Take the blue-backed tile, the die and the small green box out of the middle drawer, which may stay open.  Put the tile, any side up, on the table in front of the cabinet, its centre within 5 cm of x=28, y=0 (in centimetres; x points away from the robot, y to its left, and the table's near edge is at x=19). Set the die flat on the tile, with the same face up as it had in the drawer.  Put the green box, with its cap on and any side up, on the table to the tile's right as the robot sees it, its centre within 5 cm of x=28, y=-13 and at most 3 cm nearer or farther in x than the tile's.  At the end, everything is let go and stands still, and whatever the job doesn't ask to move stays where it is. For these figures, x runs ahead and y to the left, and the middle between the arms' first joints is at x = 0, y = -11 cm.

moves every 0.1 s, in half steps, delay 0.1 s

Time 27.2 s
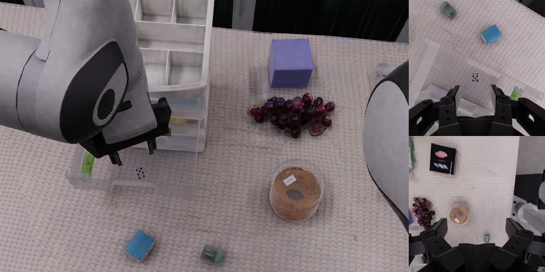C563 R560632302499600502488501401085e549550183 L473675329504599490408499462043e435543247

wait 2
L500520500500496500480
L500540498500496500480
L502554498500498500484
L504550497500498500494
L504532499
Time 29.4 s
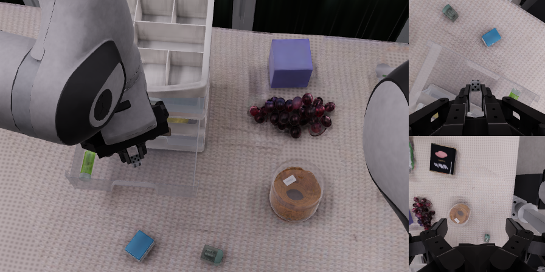C563 R560632302499600502488501401085e549550183 L473671327504599490409500460014e433543242

L499510403
L502534407
L501568429
L503588449
L504586471
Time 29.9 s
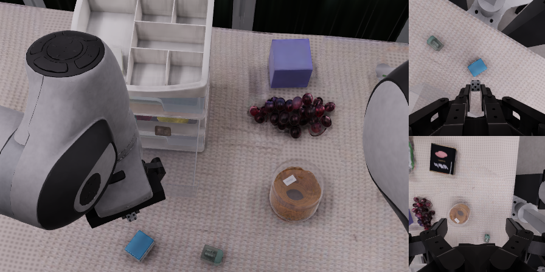C563 R560632302499600502488501401085e549550183 L472677306503599490408499460014e430542230

L506578481
L505558493
L503552496
L502536500
L504524499
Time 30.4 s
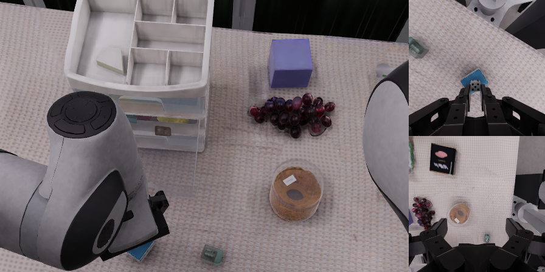C563 R560632302499600502488501401085e549550183 L473695302503599490409499459014e436543244

L504508501
L504504501
hold
hold
hold
L502500502500500500524
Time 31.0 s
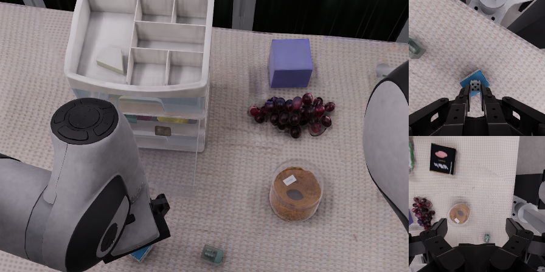C563 R560632302499600502488501401085e549550183 L473697302504599490409499459014e438544247

L502500500500500500524
L500500500500500500523
L500500500500500500514
L500472500
L500442500
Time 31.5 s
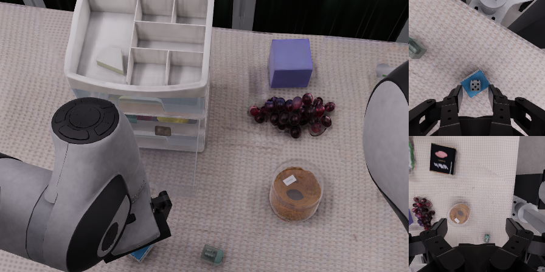C563 R560632302499600502488501401085e549550183 L473696302504599490409499460037e437544245

L498412498
L494408497
L494434497
L496456499
L496484501
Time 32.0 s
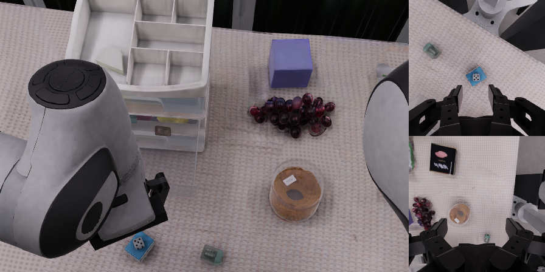C563 R560632302499600502488501401085e549550183 L473678302504599490409500460037e429542227

L496494501
L496500501
hold
hold
hold
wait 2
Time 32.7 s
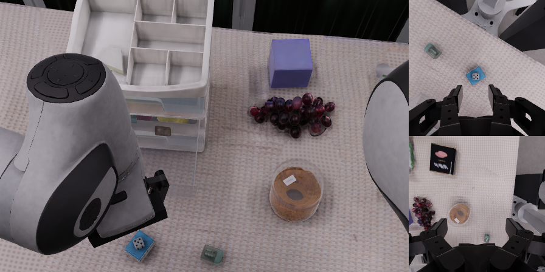C563 R560632302499600502488501401085e549550183 L473677302504599490409500460037e428542226

hold
hold
hold
hold
hold
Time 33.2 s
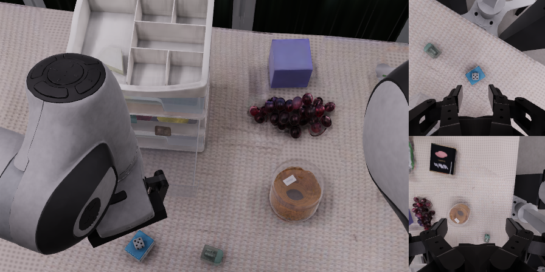C563 R560632302499600502488501401085e549550183 L473677302504599490409499460037e428542226

hold
hold
hold
hold
hold
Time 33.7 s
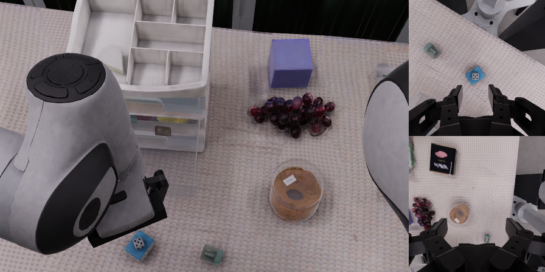C563 R560632302499600502488501401085e549550183 L473677302504599490409499460037e428542226

done
